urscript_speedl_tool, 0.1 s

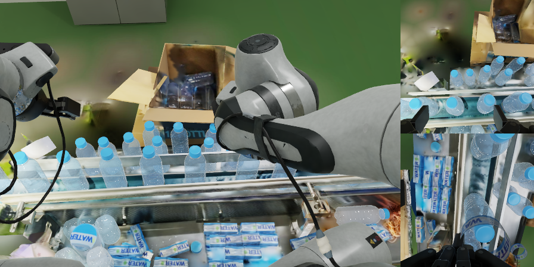R 143 696 472, 12 99 1, -16 1 99, 2. L -321 535 462, -3 88 48, 100 3 1, 90. Camera 1002, 0 79 61, 100 0 0

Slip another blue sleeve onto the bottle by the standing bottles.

speedl(in_tool([0.012, 0.005, 0.082, 0.00, 0.00, 0.00]), a=5) # right
rq_move(255) # right
speedl(in_tool([-0.032, 0.222, 0.071, -0.07, 0.13, 0.11]), a=5) # left
rq_move(0) # left
